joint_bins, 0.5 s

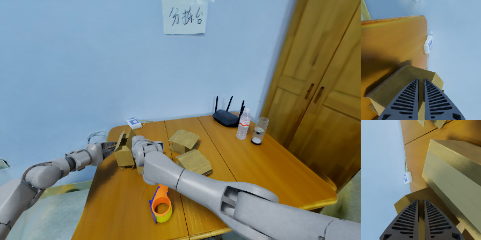R joints -12 9 -66 -70 132 43 -26, 665 271 132, 76 42 -49, -53 -3 -85, 11. L joints 56 38 -14 -86 -138 29 28, 653 383 130, 87 -30 -38, 41 3 91, 12. Base. Camera 48 24 652, 85 0 -52, 0 -100 -1

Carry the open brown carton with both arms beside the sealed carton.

132 125 122 127 137 132 133 24 127 128 128 130 129 129 127 26 128 128 128
